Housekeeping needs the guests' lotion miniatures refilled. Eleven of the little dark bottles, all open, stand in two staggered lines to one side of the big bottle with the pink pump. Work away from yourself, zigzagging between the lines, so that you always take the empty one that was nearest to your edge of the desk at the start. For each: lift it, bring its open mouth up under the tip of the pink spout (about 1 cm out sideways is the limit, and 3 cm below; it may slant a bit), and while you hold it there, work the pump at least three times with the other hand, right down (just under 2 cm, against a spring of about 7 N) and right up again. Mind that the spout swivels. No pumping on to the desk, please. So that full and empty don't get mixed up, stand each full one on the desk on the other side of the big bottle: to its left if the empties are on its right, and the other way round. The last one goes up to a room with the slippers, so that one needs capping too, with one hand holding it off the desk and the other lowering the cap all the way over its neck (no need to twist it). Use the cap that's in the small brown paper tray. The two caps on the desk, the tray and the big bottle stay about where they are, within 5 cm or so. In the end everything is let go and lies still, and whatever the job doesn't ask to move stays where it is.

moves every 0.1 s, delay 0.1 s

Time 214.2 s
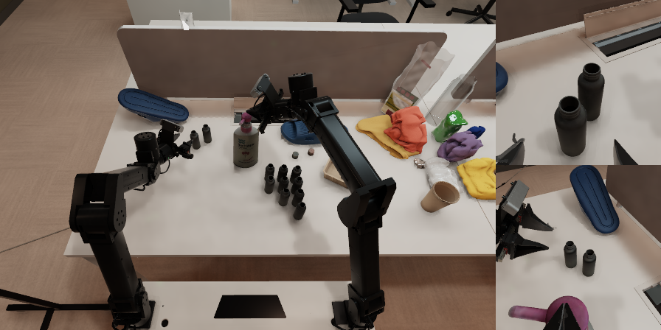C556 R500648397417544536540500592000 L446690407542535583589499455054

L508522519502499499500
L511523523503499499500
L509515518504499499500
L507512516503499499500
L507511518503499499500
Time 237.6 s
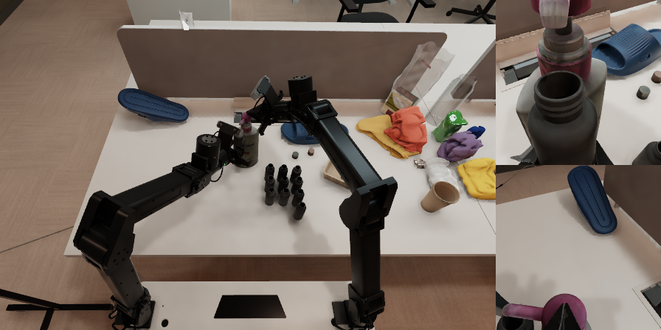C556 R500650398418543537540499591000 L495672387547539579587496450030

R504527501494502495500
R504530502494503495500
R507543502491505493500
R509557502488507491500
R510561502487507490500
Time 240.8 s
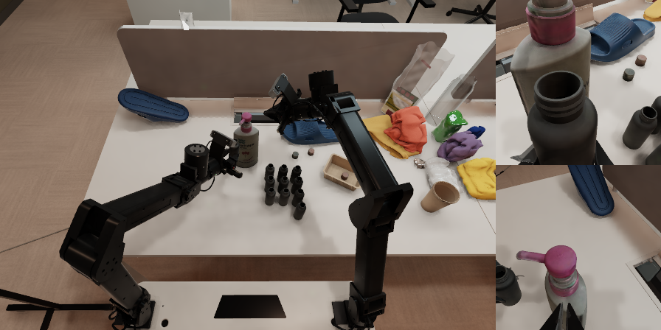C556 R515646394420549535540500592003 L492676379556537574581496441030

R531505490498500496506 L504498494503507499490
R537506488498500494500 L504499493503508499490
R527502492499500496500 L503499495502506499490
R524505491498499496500 L503499495502506499490
R529507490498499496500 L503500494502507499490
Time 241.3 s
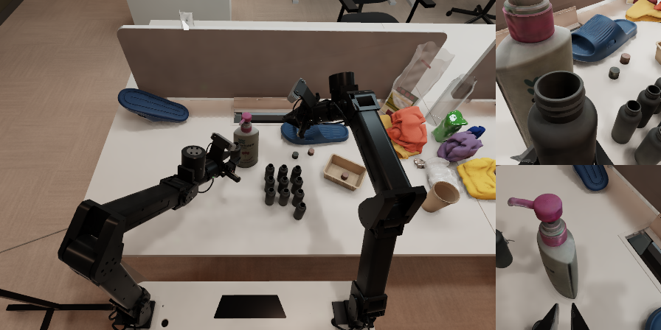C556 R528650391424556533540501592008 L493676377563535570575496434030

R536509489498500495500 L504501493503509499490
R528505492499500496500 L503500495502506499490
R524506491499499496508 L503501495502506499490
R528509490498499495508 L503502494502507499490
R535512490497500494505 L504502493502509499490
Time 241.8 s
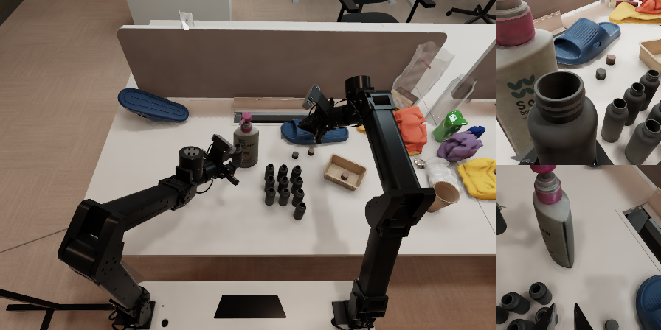C556 R541654388428562531540500592014 L495676375569532564569496428030

R526509492498500496500 L503502494502507500490
R524511493498500496505 L503502494502506499490
R529515492497500495505 L504502494502507499490
R536518491496500494500 L504502493502508499490
R527515494497500495500 L503501495502506499490
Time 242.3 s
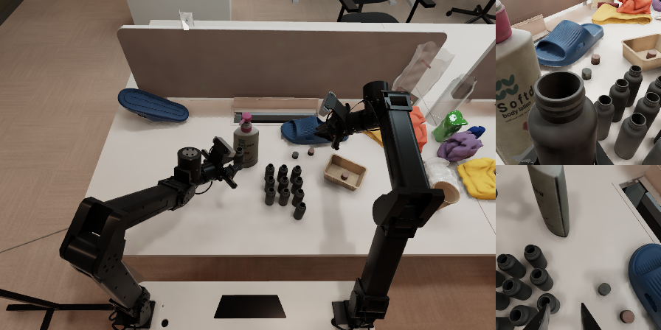C556 R555658386432567530540500592020 L496677372576530558561497421030

R524516493497500495505 L503501495502507499490
R527517493497500494505 L503502494502508499490
R533522491496500494500 L504502492502509499490
R525516493497500495500 L503500494502506499490
R523518493497500496500 L503501494501506499490
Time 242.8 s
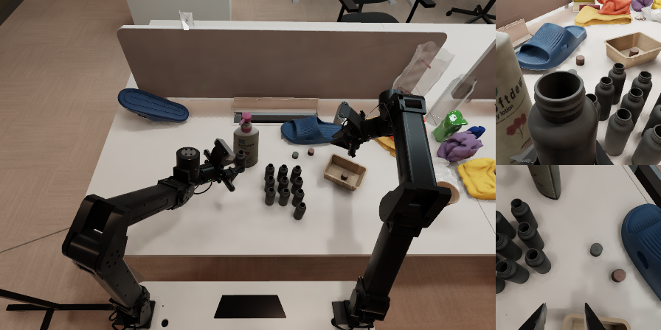C556 R569665384438573528540499591025 L498677370582528551553497415030

R527520493497501495500 L503502494501507499490
R532524492496501494500 L504502493502509498490
R525518494497501495500 L503500495502506498490
R521519494496500496509 L503499495502506498490
R525523493496501495509 L503500493502507499490
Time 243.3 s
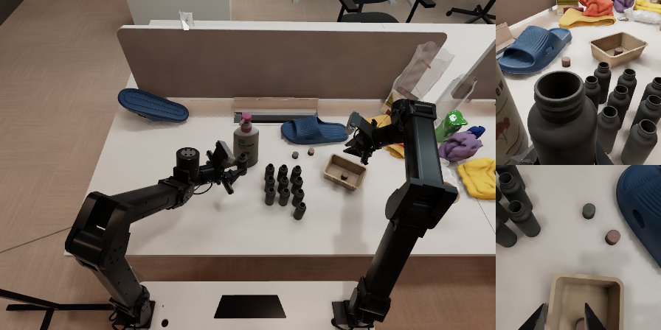C556 R581673382444578527541499591027 L499678368586526544546497411030

R529528492496501494505 L504501492502509499490
R524519494497501496500 L503500494502507499490
R521520496497501496505 L503501493501507499490
R520524495497501496505 L503502492501507498490
R520526495497501496500 L503502492501507498490
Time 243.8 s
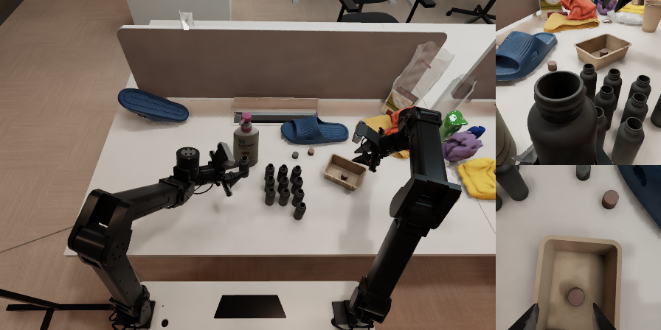C556 R591683381449583524542499591036 L501679366590524536537498407030

R520522496497501496500 L503501493501506499490
R512513497498500497500 L502501495501504499490
R506513497 L502502494501504499490
R503514498498500499500 L502502492501504499490
R503514498 L502502491501504499490
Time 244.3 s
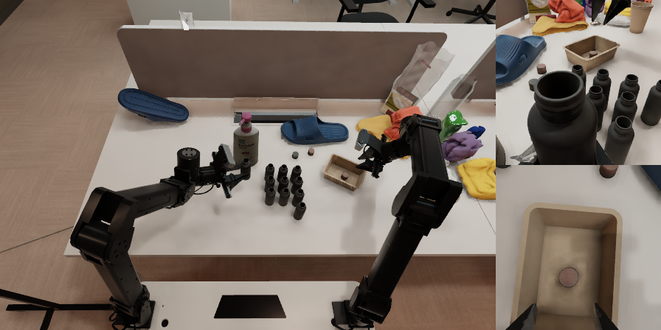C556 R597691380453585523542499591037 L502679364592522531532498405030

R503512498498501498500 L502502492501504499490
R503510498 L502501492501504499490
R503510498 L502502492501504500490
R502509498 L502502492500504500490
R502510498 L502503493500503500490
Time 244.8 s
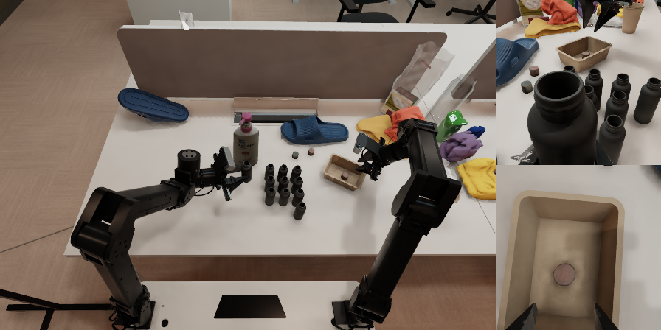C556 R598695381454586523542498591037 L503679362594522528529498404030

R502508498 L501503494
R501505497 L501502495
R501503496 L501501496
R501502496 L500501496
R501502497 L500501496
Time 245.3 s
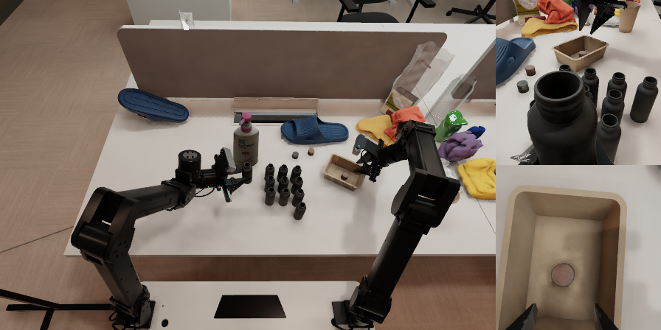C556 R598697381454586523542499591037 L503680361594522527528498404030

R501502497 L500501497
R501501497 L500499498
R501501497
hold
hold
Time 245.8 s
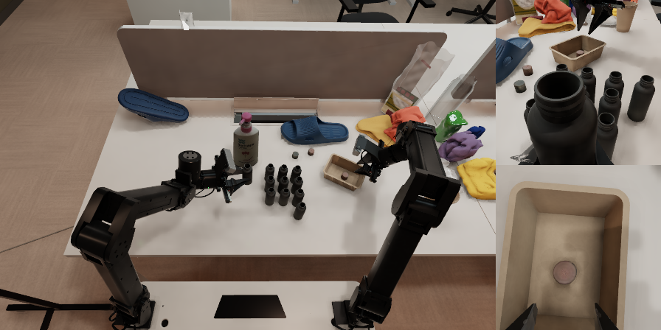C556 R598698380454586522543500590037 L504680360594522526527498404030

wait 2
R497509501
R494519501
R490528505
R487532509
R491522508
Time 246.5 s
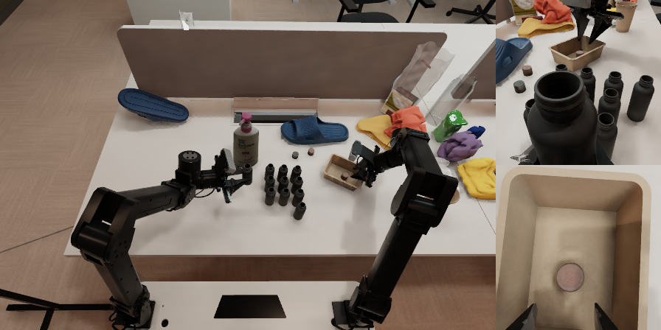C556 R596706379454586521543501590037 L504680360594522525526498404031

R494517507
R494516507
R495512506
R497506503
R499501502500501499463
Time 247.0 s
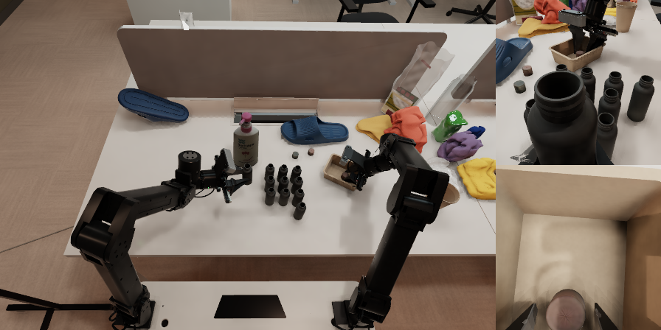C556 R593713381455586521543500590037 L503680360594522525526498404031

R499501502500501499463
R500500502500500500478
R500500502501500500478
R499500501501500500478
R498488500
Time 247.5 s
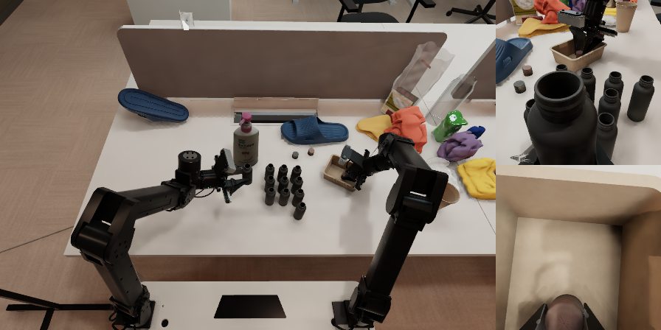C556 R592713382455587522543500590023 L503680360594522525526498404031

R497475499501499501490
R488457495501499503490
R480446493503498505490
R468446489503497507490
R460450486503497508490
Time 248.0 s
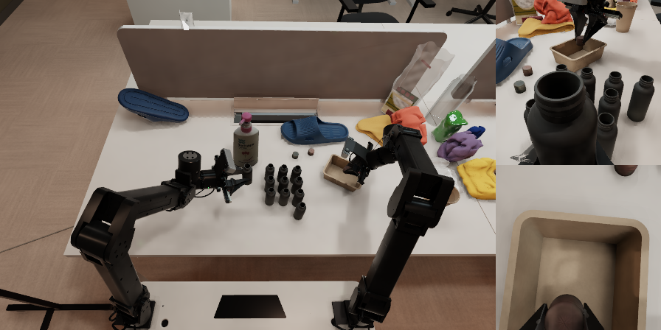C556 R588699380453585523542499591023 L503680360594522525526498404031

R455457484502497509490
R453461483502497509490
R451465482502497509490
R449466482503497510490
R455472486503497509490
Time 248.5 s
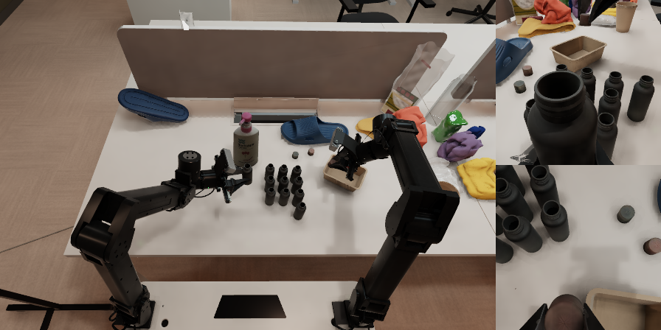C556 R568680372442578523537499593023 L503680360594522525526498404031

R462477490503498508490
R465480491502499507490
R478486494501500505490
R477487495502499505490
R470486493502498505490
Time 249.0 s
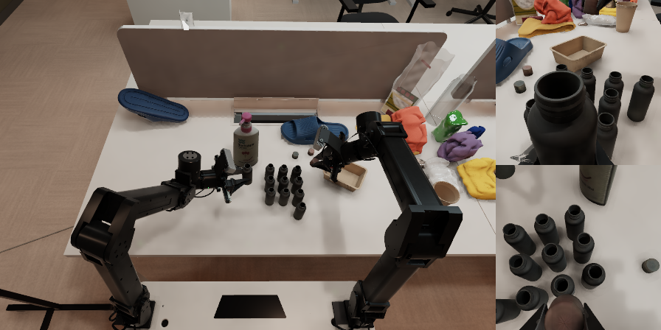C556 R552671367435573523534500594023 L503680360594522525526498404031

R463482491502498506490
R475486494502499506490
R476489495502499506490
R471488495502498506490
R462484493503497507490
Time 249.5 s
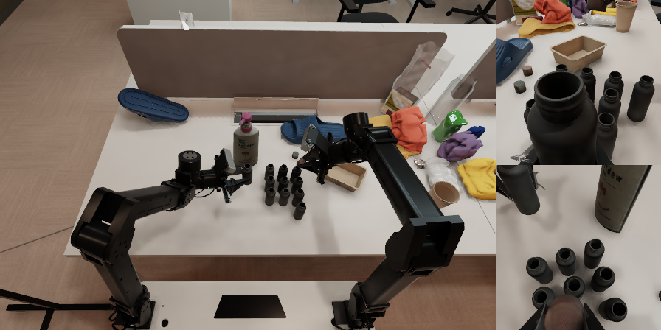C556 R539667363430568523531500595023 L503680360594522525526498404031

R475487496502499505490
R475489497502499505490
R470490496502499505490
R462488495503498506490
R475490499502499504490
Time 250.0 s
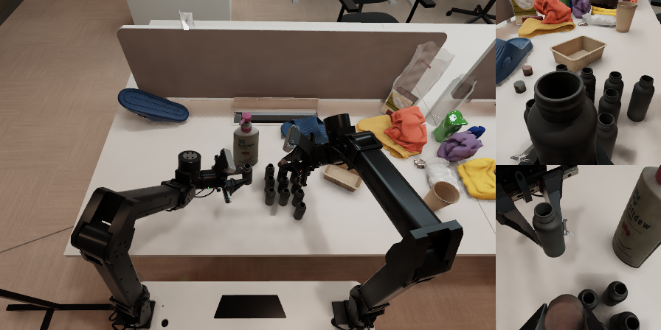C556 R524662359425562521527501596023 L503680360594522525526498404031

R477493502502500504490
R474495502502500504490
R471496502502500504490
R476497503501500503490
R484499504
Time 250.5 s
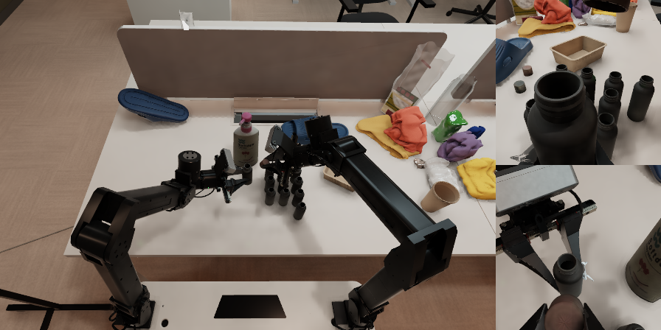C556 R512660357421558521526500597023 L503680360594522525526498404031

R487499505
R488498506
R489498505
R491498505
R492498505502500502490
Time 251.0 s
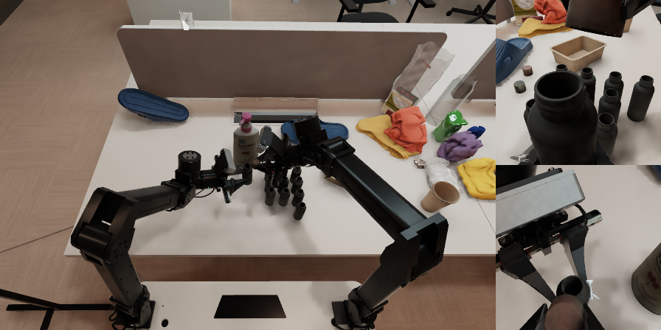C556 R506661358421558520526501597023 L503680360594522525526498404031

R492498505
R491499505
R493500504
R496498504
R498497503
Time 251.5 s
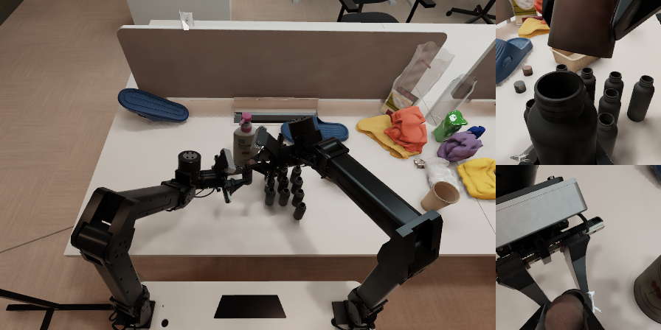C556 R503662358420557520525501597023 L503680360594522525526498404031

R498497503
R498497503
R499497503
R499498502
R499499502
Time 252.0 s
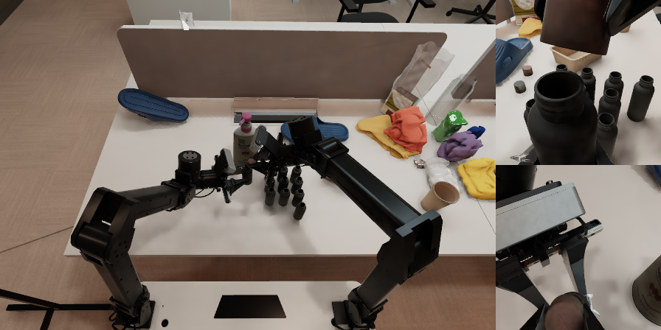C556 R503661359420556521526501597023 L503680360594522525526498404031

hold
hold
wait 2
R501505500
R501512501
R501514501
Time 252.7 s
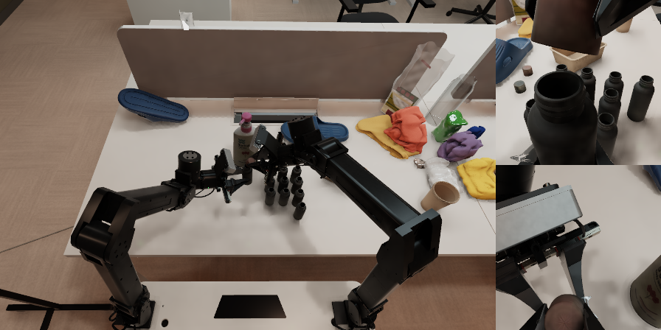C556 R502662359420556521526500597023 L503680360594522525526498404031

R501512501
R498507501
R495503501
R493501502499500497490
R491500503499500494490
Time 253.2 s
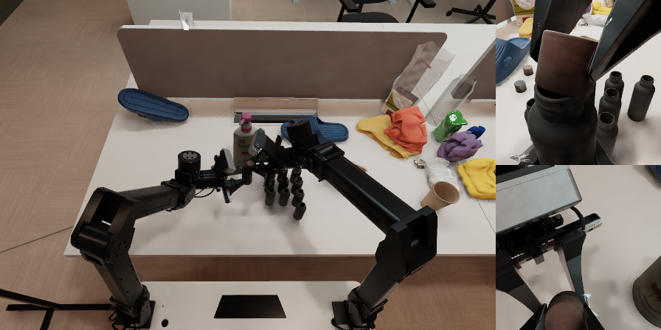C556 R502666360420556521526500597023 L503680360594522526527498404031

R494501501496500488490
R495502499495499483490 L502500497
R498503497495499481490 L503500496
R500504496495498481490 L503499496
R502507495494498481490 L503500496
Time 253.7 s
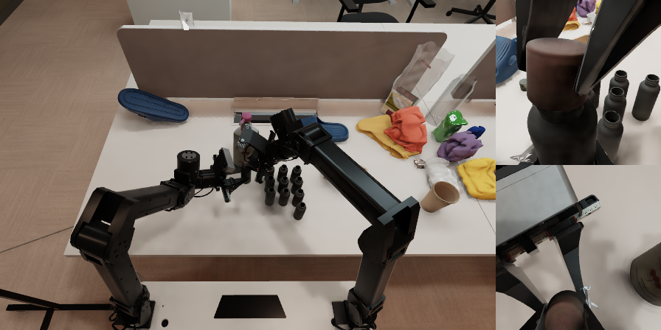C556 R500666361436575518528500596023 L503680361594522527528499404031

R504509495495499482490 L502500497
R503508496497499488490 L501499497
R503509497498499494490
R502510499498499497490
R502512500499499497490 L499498502
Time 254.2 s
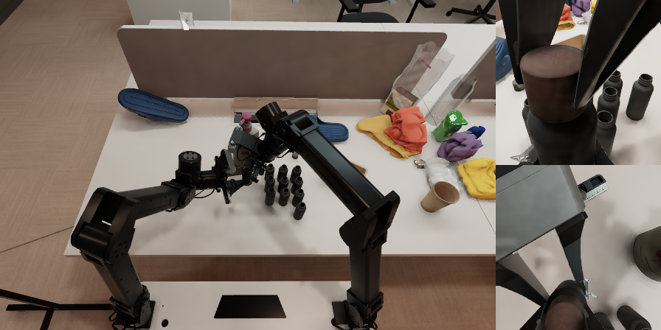C556 R501668360451586514527500596023 L504681360594522525526497404031

R502511501499507498490 L499498502
R502508502500516498490 L499499502
R501503502501521500490 L499498503
R501502503501523501490 L500497503
R501503503500515501490 L500498503
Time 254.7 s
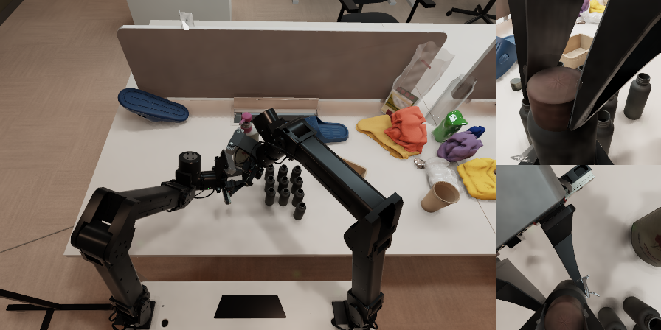C556 R501670360455587522543500590023 L503681359594522525526497403031

R501503502500507500490 L500498503
R501503501 L500499501
R501503500
R501503499
R501503499
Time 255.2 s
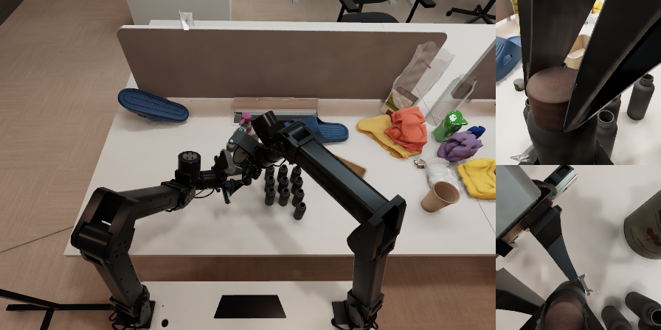C556 R500670360456586526551500586023 L503681360594522526527498404031

R501503499
R501503499
R501503499
R501502499
R501498499499500500517
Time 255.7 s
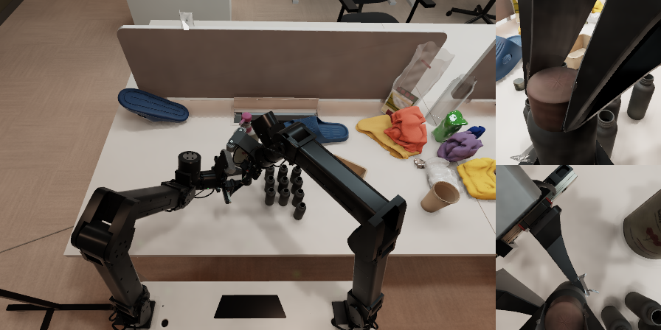C556 R500670361456586526551500586023 L503681360594522526527498404031

R500495499499500500517
R500495499499500500514
R501497499 L497505503
R506486496 L496508503497498502490
R511475492501501502500 L496507503497498502490
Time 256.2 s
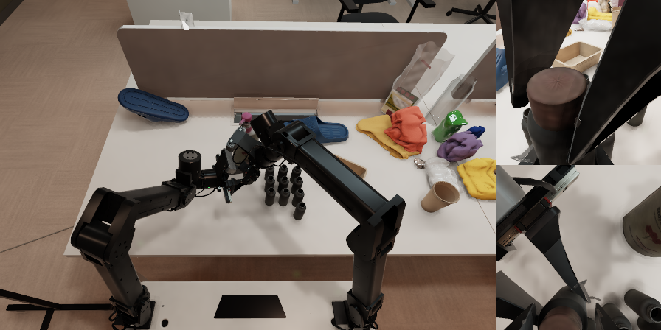C556 R501670360458587526552500586039 L504679360595519524524500403031

R519469487503502504500 L498506502
R523465485504503506500 L499504502
R523468486504504507500 L500502501
R523473484504505508500 L506502495500498500490
R525475483506506510500 L513502490
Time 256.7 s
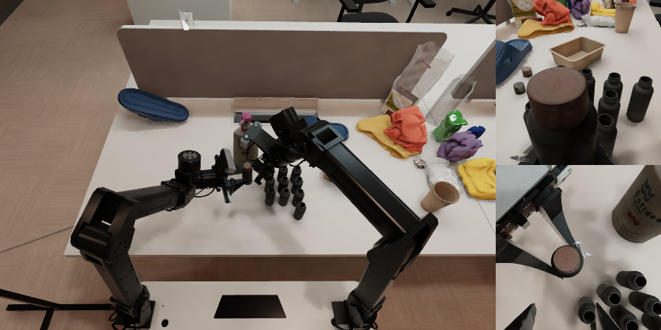C556 R510658355454583532556499583039 L504680360594521526526499404031

R525474484507506510500 L517500487500497499490
R523475486508506510500 L521498483501494499490
R522478486507505510500 L524498478501490499490
R522480486507506510500 L527499474500489499490
R513484492506503508500 L516497486500492499490
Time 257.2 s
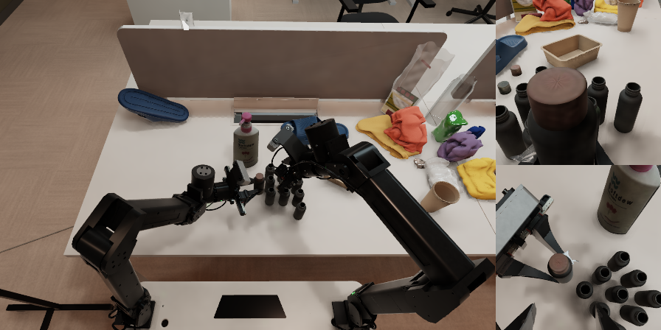C556 R523649347448573544564499577039 L514682351592523533534498406031

R509487494505502506500 L515501488501490499490
R510489494504502506500 L519506484501488499490
R511488493504503505500 L522506480500488499490
R505490496504501504500 L519514490500487498490
R501494499502500503500 L518524498501486498490
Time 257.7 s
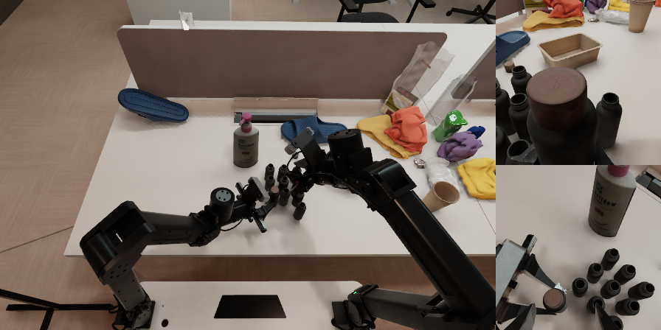C556 R529645344446566552568499573039 L524685343586524546548499412031

R500496501 L518530498501485498490
R499495500 L512516500501490498490
R499495500 L510514503501492497490
R499495500 L512520505502492496490
R499495500 L512528503501492497490
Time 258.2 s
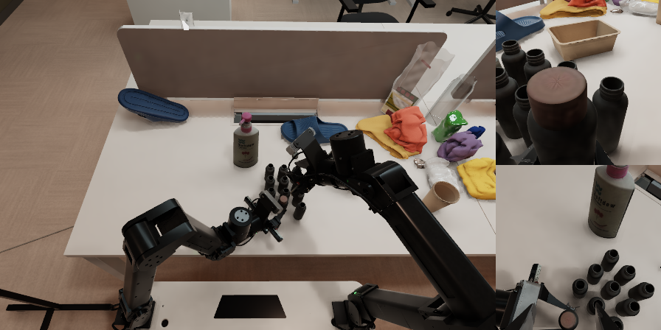C556 R529645344445565552569500573039 L531698342577524559561500421031

R499496500 L510522503501495497490
R500497500 L508515505502497497490
L504507504501498498490
L501502501
L499502499500500500525
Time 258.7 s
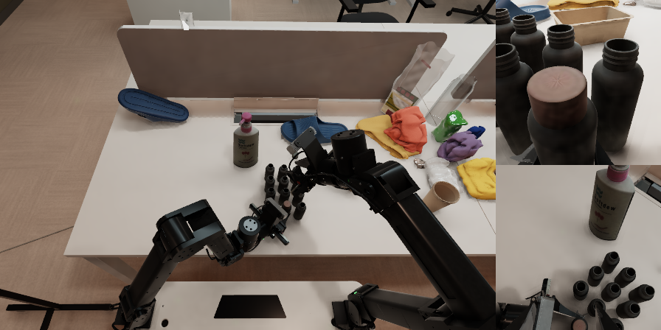C556 R529644344444565552568500573039 L535707344574521564566500424031

L499502499500500500525
L499501499500500500521
L499499500500499500505
L493494494
L487489488
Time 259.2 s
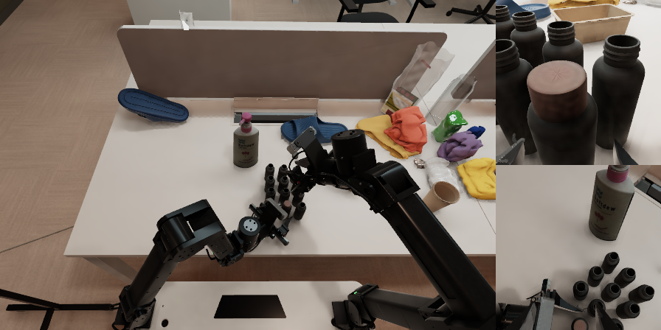C556 R529644344444564552568500573039 L534708343573522564566500425054

L483478485498500501500
L481472485497500502500
L484477487497500503500
L487485489497500505500
L489488490496500505500
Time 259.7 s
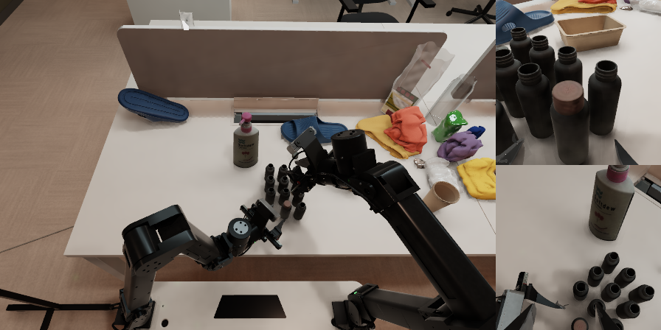C556 R529644344444564552568500573039 L527697337573525564566500425054

L491487492497500504500
L492490494497500504500
L493494495497500504500
L495497496498500503500
L496498497
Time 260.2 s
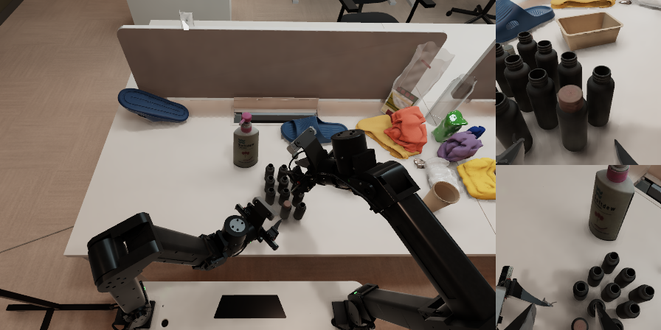C556 R529644344444564552568500573039 L524691334572531563566500425054

L497496497498500502500
L497494497
L497493497498500502500
L497493498
L498496499
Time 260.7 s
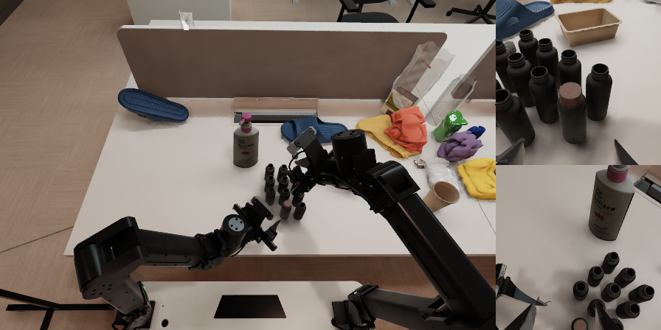C556 R529644344444564552568500573039 L522689332571534562566500425054

L500499499
hold
hold
hold
hold
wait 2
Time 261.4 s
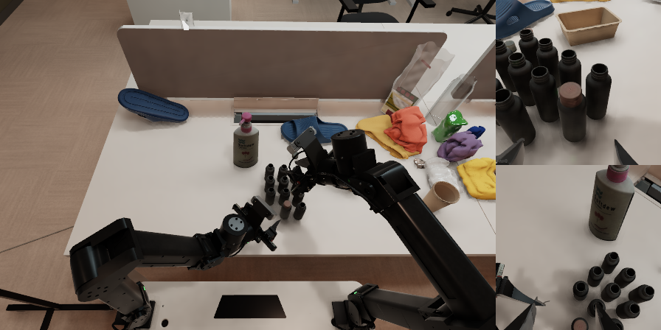C556 R529644344444564552568500573039 L522689332571535562566500425054

hold
hold
hold
hold
hold
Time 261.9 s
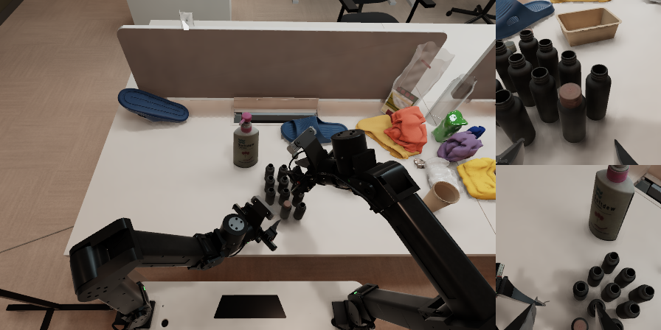C556 R529644344444564552568500573039 L522688332571534562566500425054

hold
hold
hold
hold
hold
